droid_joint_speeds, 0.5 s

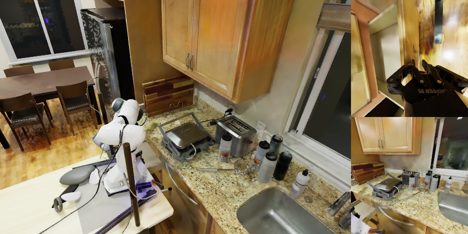R joints 57 83 32 -94 -91 114 66, 80 463 -243, 49 -24 -84, -85 6 -52, 28. Camera -223 -925 1085, 44 72 -54, 85 -52 0

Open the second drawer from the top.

[-0.01, 0.01, 0.02, 0.01, -0.02, -0.02, 0.00, 0.67]
